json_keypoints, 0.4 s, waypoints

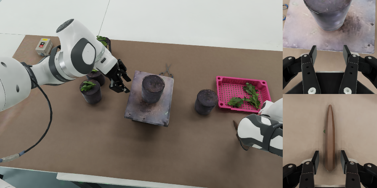R 357 -408 17, 10 4 -99, 34 -94 0, 42. L 479 114 172, 1 -50 -87, -100 -1 0, 55. Camera -10 5 864, 54 6 -84, 9 -100 -1
{"right": {"points": [345.4, -411.9, 136.7, 346.7, -378.3, 17.3, 367.9, -436.9, 17.3]}, "left": {"points": [478.7, 174.2, 275.6, 441.6, 113.9, 171.6, 517.1, 114.9, 171.5]}}

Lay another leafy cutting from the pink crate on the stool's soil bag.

{"right": {"points": [344.9, -413.2, 149.3, 344.4, -375.0, 30.0, 369.0, -442.8, 29.9]}, "left": {"points": [478.1, 174.3, 276.3, 440.8, 114.0, 172.2, 516.9, 115.1, 172.1]}}
